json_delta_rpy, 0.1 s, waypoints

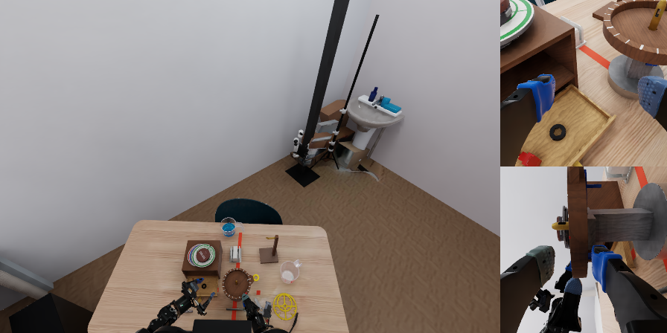R 213 -48 114, 85 52 -6, -5 -2 -100, 35. L 252 125 117, 69 -66 -30, -70 -71 -2, 75. Camera -54 -70 1204, 71 1 -71, 2 -100 1

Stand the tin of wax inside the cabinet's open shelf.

{"right": {"position": {"x": -26.6, "y": -18.2, "z": 9.7}, "rotation": {"roll": -0.7, "pitch": 0.3, "yaw": 0.5}, "grip": 0.37}, "left": {"position": {"x": 7.6, "y": 5.5, "z": 15.1}, "rotation": {"roll": 0.3, "pitch": 1.2, "yaw": 12.0}, "grip": 0.94}}
